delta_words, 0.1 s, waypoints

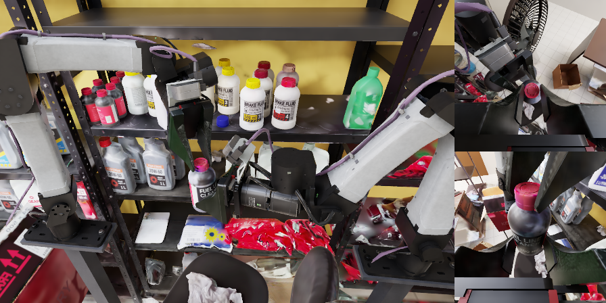R -48 421 417, -93 8 36, 37 1 93, 51. L -55 331 421, 44 39 -81, -88 -2 -48, 32. Camera 460, -1 59 81, 100 1 0

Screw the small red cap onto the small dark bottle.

R right 2 up 5 near 10 tipaway 1 ccw 14 tipleft 1 close 41 L right 6 up 9 tipaway 1 cw 1 tipright 3 close 11
